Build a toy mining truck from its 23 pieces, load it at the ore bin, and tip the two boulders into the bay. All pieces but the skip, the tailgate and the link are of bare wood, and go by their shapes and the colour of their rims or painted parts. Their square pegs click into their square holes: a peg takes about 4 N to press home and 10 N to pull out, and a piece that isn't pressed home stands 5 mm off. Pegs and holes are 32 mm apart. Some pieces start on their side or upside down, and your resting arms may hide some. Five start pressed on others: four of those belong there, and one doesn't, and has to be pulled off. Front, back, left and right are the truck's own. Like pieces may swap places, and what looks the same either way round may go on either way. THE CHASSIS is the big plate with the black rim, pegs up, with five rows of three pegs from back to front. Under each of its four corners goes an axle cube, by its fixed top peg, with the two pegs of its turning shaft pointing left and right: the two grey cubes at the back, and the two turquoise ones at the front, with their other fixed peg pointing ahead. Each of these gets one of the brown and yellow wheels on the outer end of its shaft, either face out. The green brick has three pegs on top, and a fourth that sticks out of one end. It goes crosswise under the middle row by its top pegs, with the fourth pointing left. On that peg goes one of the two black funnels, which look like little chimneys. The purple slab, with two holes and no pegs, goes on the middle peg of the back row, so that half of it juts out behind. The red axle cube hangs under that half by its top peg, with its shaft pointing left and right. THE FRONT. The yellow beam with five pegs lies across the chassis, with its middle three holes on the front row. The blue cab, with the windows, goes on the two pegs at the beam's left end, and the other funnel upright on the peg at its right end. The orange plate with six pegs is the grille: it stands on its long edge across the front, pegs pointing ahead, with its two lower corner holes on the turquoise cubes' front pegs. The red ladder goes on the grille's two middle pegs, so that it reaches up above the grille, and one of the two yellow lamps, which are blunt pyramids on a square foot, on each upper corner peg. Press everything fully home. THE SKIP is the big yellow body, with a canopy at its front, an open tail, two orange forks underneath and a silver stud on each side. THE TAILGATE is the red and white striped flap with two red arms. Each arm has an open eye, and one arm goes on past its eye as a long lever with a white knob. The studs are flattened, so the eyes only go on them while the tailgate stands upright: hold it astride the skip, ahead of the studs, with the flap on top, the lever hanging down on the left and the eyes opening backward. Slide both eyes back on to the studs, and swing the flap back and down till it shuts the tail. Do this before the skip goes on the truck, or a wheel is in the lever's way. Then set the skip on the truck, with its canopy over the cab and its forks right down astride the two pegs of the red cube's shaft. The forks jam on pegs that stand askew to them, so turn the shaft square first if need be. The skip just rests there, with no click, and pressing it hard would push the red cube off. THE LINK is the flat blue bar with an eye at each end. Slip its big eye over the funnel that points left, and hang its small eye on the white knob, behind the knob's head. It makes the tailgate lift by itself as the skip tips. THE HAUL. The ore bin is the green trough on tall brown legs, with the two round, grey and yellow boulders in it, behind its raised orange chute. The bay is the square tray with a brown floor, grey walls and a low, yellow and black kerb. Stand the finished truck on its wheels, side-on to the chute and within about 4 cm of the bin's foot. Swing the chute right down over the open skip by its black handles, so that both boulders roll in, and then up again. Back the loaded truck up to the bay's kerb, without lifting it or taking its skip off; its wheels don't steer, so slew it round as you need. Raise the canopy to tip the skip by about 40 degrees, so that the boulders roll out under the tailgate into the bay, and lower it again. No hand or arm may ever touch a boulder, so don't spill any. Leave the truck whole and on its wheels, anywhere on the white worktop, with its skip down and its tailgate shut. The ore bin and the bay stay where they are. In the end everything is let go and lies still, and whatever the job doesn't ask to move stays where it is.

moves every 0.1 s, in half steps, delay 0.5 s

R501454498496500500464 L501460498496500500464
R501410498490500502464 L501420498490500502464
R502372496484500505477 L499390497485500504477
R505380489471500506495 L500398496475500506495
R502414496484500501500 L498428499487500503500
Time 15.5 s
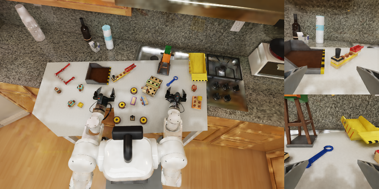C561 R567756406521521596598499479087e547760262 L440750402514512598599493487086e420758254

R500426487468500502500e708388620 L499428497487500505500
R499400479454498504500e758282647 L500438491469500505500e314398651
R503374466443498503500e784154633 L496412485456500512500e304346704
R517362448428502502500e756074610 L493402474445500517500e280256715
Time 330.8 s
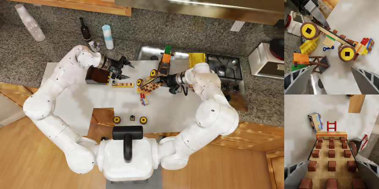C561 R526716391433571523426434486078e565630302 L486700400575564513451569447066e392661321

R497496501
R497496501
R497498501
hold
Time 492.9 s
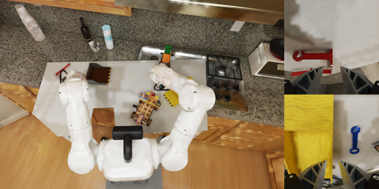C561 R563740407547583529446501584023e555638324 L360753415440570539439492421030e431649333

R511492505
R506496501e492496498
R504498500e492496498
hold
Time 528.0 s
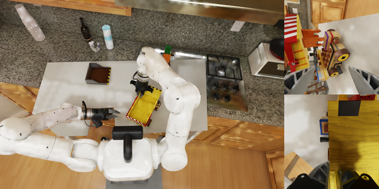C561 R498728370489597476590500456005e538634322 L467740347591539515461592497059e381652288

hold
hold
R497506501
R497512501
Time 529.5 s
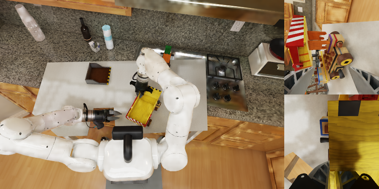C561 R497729370489597476590500456005e538634322 L469740345592535515465594493059e380654288

R501516498e510506507
R501516498e512506508
R496512498
R496510498
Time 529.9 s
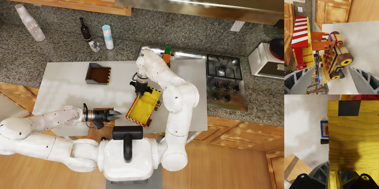C561 R497731371489597477590500456005e538635323 L469740345592535515465594493059e380654288

R500510500
R500508500
hold
hold
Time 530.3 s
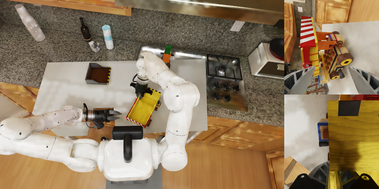C561 R497735371489597477590499456005e539635324 L469740345592535515465594493059e380654288

hold
R503502499499500502496
R503504499
R503506499
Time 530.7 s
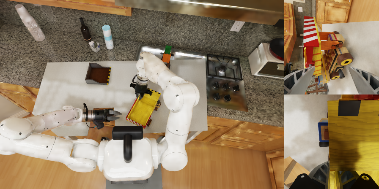C561 R497736370489597476590500456005e539636325 L469740345592535515465594493059e380654288

R501506498
R501506498
R500504500
R500504500
R500504500
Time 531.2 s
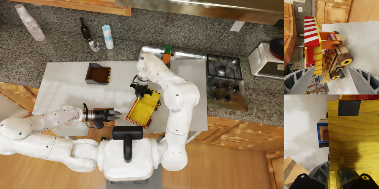C561 R497737370488596476590500456005e539636325 L469740345592535515465594493059e380654288

hold
R500504500e511504505
Re511504505
hold
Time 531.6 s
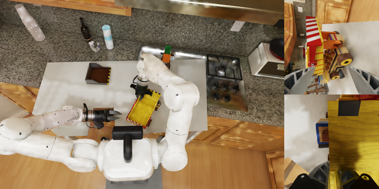C561 R497738370488596476590500456005e539636325 L469740345592535515465594493059e380654289

hold
hold
hold
hold
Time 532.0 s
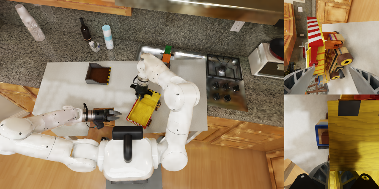C561 R498739371488596476590500456005e540637326 L469740345592535515465594493059e380654289

R499498497
R499500497
R500502500
R499504502
R500504500
R500506500
R500508500
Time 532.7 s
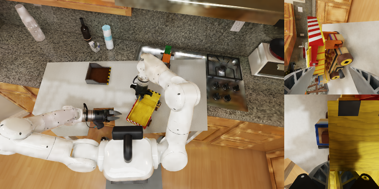C561 R497739370488596476590500456005e540637326 L469740345592535515465594493059e380654289

R500510500
R500510500
R500510500
R500510500
R500506500
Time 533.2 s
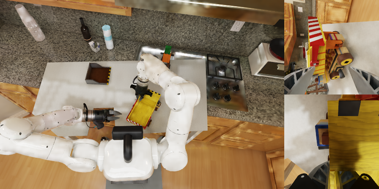C561 R497739370488596476590500456005e540637326 L469740345592535515465594493059e380654289

Re509504504
Re510502503
hold
hold
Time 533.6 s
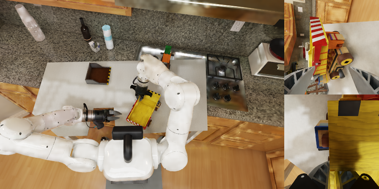C561 R497741370488596476590500457005e540637327 L469740345592535515465594493059e380654289

hold
hold
hold
R501504498
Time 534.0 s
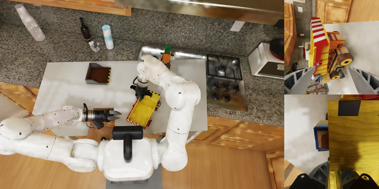C561 R497741370488596476590500456005e541638327 L469740345592535515465594493059e380654289

R501506498
R500508500
R502506501
R502504501500502500514
R502502501500502500514
R502502501500500500510
hold
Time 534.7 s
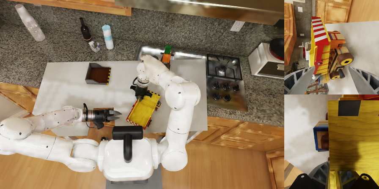C561 R497742370488596476590500456005e541638327 L469740345592535515465594493059e380654289

hold
hold
hold
hold
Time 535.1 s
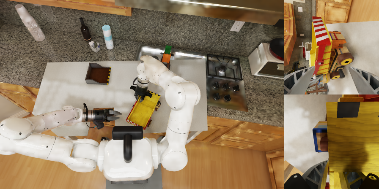C561 R497743370488596476590500456017e541638327 L469740345592535515465594493059e380653288

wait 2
R505454512 L504454504496496500479
R512410521 L509408509491494500479
R523416531507506499500 L518406513489492504488
R536446527511512496500 L524428519487490505500
R546464520511514492500 L529438519485492504500
R528476511507508495500e494482475 L517464511490496502500
R538486510507510495500e494480471 L522476515489494504500
